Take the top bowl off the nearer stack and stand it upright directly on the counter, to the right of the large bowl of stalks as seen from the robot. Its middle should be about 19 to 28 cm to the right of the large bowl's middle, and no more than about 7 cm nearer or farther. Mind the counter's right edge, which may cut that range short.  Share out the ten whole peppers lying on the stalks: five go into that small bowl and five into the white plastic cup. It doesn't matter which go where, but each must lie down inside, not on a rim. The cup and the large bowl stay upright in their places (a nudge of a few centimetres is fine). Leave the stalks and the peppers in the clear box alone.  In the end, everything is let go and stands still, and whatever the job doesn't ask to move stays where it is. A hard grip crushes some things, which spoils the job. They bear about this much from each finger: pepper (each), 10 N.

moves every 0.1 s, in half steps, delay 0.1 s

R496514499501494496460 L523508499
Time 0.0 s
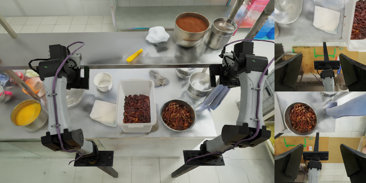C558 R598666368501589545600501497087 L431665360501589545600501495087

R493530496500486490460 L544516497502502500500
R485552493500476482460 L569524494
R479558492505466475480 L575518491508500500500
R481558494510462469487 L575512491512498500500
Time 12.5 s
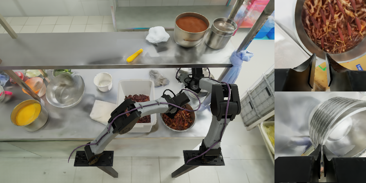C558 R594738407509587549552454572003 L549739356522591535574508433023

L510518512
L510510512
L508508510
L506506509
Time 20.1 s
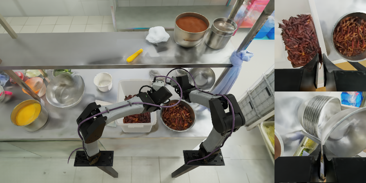C558 R583722399534562571540422548003 L524710362516574565596502474008

R497496505
R499498504
hold
hold
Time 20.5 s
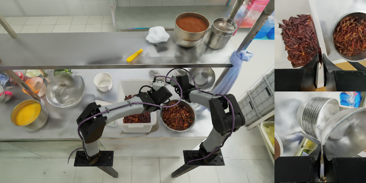C558 R583722400533561572541422547003 L524710362516574565596502474008

hold
R477502485495500505498 L475502503500498500500
R455502470490500508498 L447502507502498500500
R436504454483502511498 L422500510504496499500
R435506441479504512498 L417484515507496495500
R443510429475508511498 L425474517508498491500
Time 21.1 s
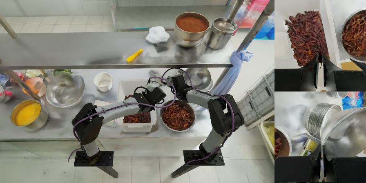C558 R572721397528564571544425550003 L512713363511575565597505477008

R451514420474510509498 L431478516508500491500
R457518411472512508498 L429486516508502491500
R464518407472512508498 L428490514508502493500
R474520399472514508498 L430488514508502493500
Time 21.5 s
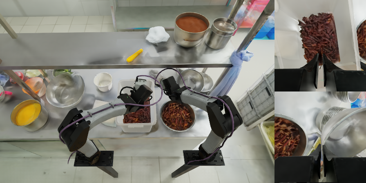C558 R561722388524572566550433555003 L498712365510573568598505481008

R481520394472516508498 L432486514508502493500
R490522390474516509498 L434486515508504493500
R497524385472516508498 L432488514508504493500
R509530379472518508498 L432490514508504493500
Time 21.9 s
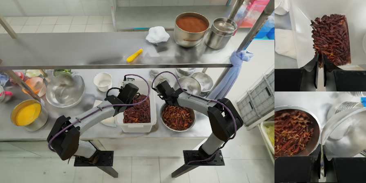C558 R555721378521576561558440555003 L483711368508571570599504485008

R521540372468518506498 L433492517508506493500
R532546366467518503498 L435496519508506493500
R538544367467518501498 L438498522508506493500
R550540369467518501498 L441502529508508493500
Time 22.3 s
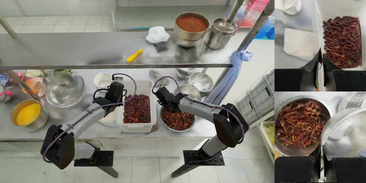C558 R554723364519581556566448553003 L469712370505570571599504489008

R561536374467518501498 L444506533509508494500
R576534381469518500498 L451512541509510494500
R585530387469516500498 L456514546509510494500
R595528395468514497498 L462520553509512494500
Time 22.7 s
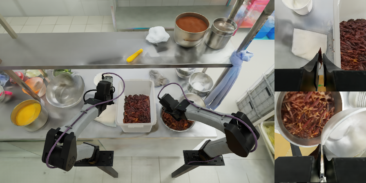C558 R560725352517584551574455551003 L456715375503569572600504492008

R602526405468512497498 L465534558507512495500
R607528410468510495498 L471542559505512495500
R605528407466504495498 L476542565507510495500
R601530409464498495498 L481540572508510493500
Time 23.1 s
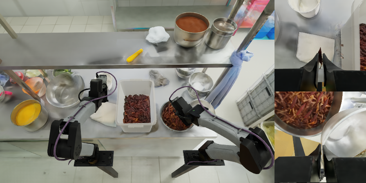C558 R573725346516586548581461543003 L447723382503570571600503493008

R597534408464496495498 L484536578509508494500
R586554412464492495498 L486528587509508494500
R573572415464486497498 L487512600513506495500
R548594426464482497498 L487504610515506495500
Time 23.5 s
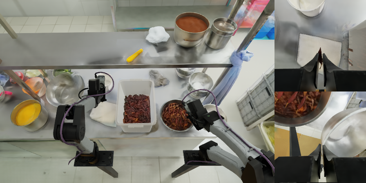C558 R588728339519588543583462540003 L442734390503573568600502493008

R526602444470478498498 L488506608513504497500
R512602470477474501498 L488508608509504496500
R510596490485474503498 L490508606505502497500
R510588500487476503498 L492506598
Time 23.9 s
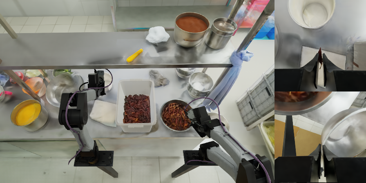C558 R593742334518591537580464548003 L439737405502572570600502494008

R516568524491470504498 L493508591499500496500
R523550548493464505498 L493518582493500496500
R519534547495466505498 L496518560491500496500
R511528545497464505498 L498520538491500496500
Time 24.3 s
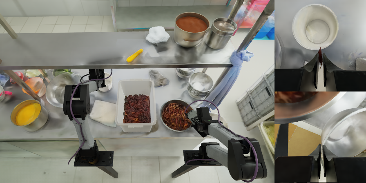C558 R598750338517593534576466555003 L437738421501570571600503495008

R505524546498466508498 L499522524491500496500
R499530533498474508498 L499520526491498496500
R494536517496480507498 L499518526493498496500
R489530502496484507498 L497516522493498496500
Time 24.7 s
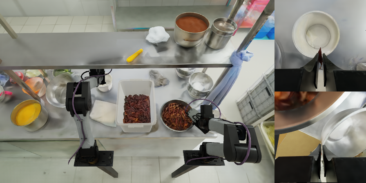C558 R600753344514592537570464562003 L437739425501572569600502495008

R488524491494488507498 L498516518493498496500
R487520483492492507517 L498516518493498496500
R487524475488492508517 L498518518493498496500
R487506465486492509513 L498518518493498496500
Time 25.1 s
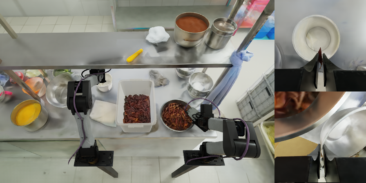C558 R600752348514590542568461562018 L437739428501573569600502495008

R485488456484494509500 L496518518493498496500
R482460449484496509500 L498518510495498497500
R478438448484498509500 L497516505495498495500
R478438446480498510500 L498516502495498495500
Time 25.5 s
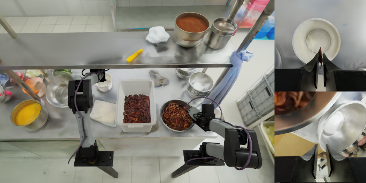C558 R600744348513588546568458561018 L437740430501573568600502495008

R465460454478512518500 L498514502495498495500
R452482464474526525500 L500514502495498497500
R447508481479536530505 L502514502495498497500
R447520497483546533505 L502512502
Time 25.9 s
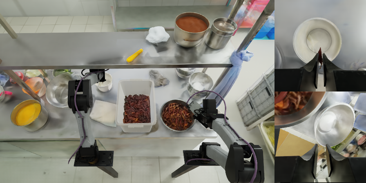C558 R596735350510589545574463556020 L436740430501574567600502496008

R449530508489550532500 L502508500
R448528524495552534500
R449522538501552533500
R449518547506554532500
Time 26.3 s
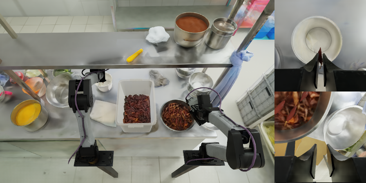C558 R591739354509591540589475539023 L436742430501575566600501497008

R447518548508554532500
R447518546506552532500
R459516530503538525500
R462514527501536523500
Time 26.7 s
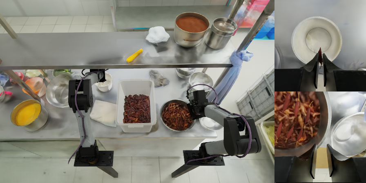C558 R585740363507590543597484516023 L436741430501575566600501497008

R465516523499532522500
R467516522500530520500
R472516515498524518500
R474514509497520516500
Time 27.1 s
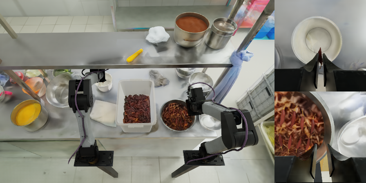C558 R582741367506589545600492503023 L436741430501575566600501497008

R476514507495518513500
R476514507495516513500
R478516506495516513500
R480516506496516511500
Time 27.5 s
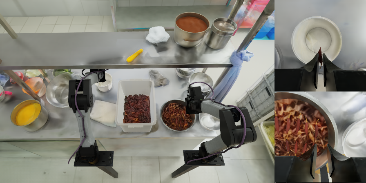C558 R581741370506588546600496495023 L436741430501575566600501497008

R478516506496516511500
R482514500494512509500
R486512497494508507500
R491512492493504505500
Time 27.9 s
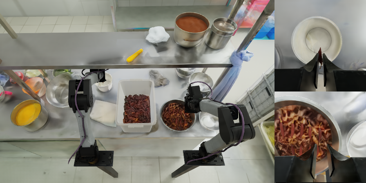C558 R579742372505588547599500489023 L436741430501575566600501497008

R494514491491502504500
R494514491491502502500
R494514489491502502500
R494512489493502503500
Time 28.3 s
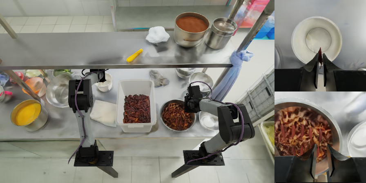C558 R579742372506588547599500488023 L436741430501575566600501497008

R494506489493500503500
R496504491
R498504491
R498504489
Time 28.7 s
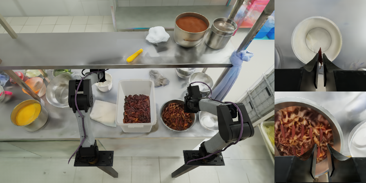C558 R579743372506589546599500487023 L436741430501575566600501497008

R500504490
R500504492
R499502494
hold
